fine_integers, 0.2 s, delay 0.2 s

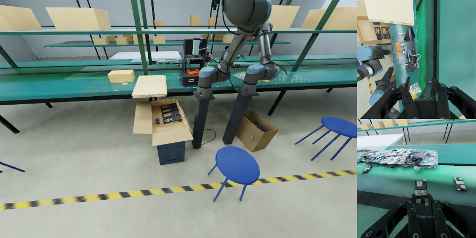R 837 -355 841, 72 10 -69, 10 -99 -4, 39. L 311 108 1355, 33 -3 -94, 94 -9 34, 61. Camera -926 608 1254, 77 -13 -63, -17 -99 0
83685,-35495,84055,-28100,-1149,-12075,3902,31081,10841,135463,21201,19327,3329,6147

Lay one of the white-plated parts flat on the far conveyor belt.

90576,-35743,78126,-29252,927,-12047,0,31069,10842,135466,21206,19325,3311,6198
